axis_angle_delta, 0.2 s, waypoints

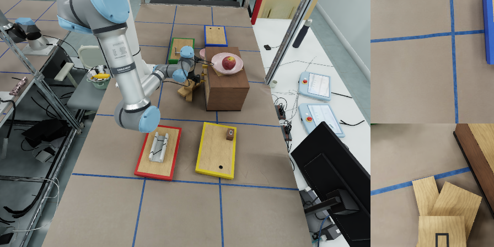R 406 -131 74, 7 25 -97, 96 -27 0, 88. L 458 829 232, -5 10 -99, -7 -99 -10, 88. Camera 415 -1131 1006, -2 57 -82, 100 5 1

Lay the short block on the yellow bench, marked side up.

right position: 0.0 0.3 -0.5; rotation: 0.92 -0.31 0.23 0.2
